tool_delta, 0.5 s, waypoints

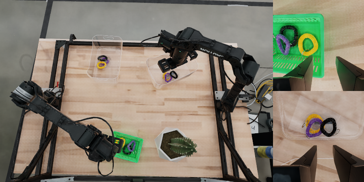R 208 838 385, 2 100 -2, 90 -1 44, 20. L -123 883 17, 20 98 -5, -94 20 26, 29. Camera 981, 1 96 29, 100 -1 0

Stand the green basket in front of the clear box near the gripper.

R500500500500500500499 L502499541500500498501
